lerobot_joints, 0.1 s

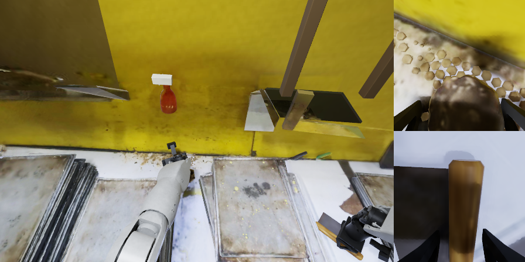R joints -45 -72 93 90 134 41 -18, 390 -476 23, 0 -1 -100, -70 71 0, 44. L joints 33 2 -18 -36 37 21 -32, 785 198 13, 60 25 -76, 37 -93 -2, 83. Torso joints -100. Base. Camera 157 60 858, 71 1 -70, -1 -100 -2
{"right_j1.pos": -44.9, "right_j2.pos": -72.3, "right_j3.pos": 93.0, "right_j4.pos": 89.7, "right_j5.pos": 133.6, "right_j6.pos": 41.2, "right_j7.pos": -17.7, "right_grip.pos": 49, "left_j1.pos": 33.1, "left_j2.pos": 1.8, "left_j3.pos": -18.4, "left_j4.pos": -36.4, "left_j5.pos": 36.6, "left_j6.pos": 21.4, "left_j7.pos": -31.9, "left_grip.pos": 92, "t1.pos": -100.0, "forward.pos": 0.0, "left.pos": 0.0, "turn_left.pos": 0.0}

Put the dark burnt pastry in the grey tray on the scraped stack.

{"right_j1.pos": -44.9, "right_j2.pos": -72.1, "right_j3.pos": 92.9, "right_j4.pos": 89.6, "right_j5.pos": 133.5, "right_j6.pos": 41.1, "right_j7.pos": -17.9, "right_grip.pos": 40, "left_j1.pos": 33.1, "left_j2.pos": 1.8, "left_j3.pos": -18.5, "left_j4.pos": -36.4, "left_j5.pos": 36.6, "left_j6.pos": 21.3, "left_j7.pos": -32.1, "left_grip.pos": 82, "t1.pos": -100.0, "forward.pos": 0.0, "left.pos": 0.0, "turn_left.pos": 0.0}
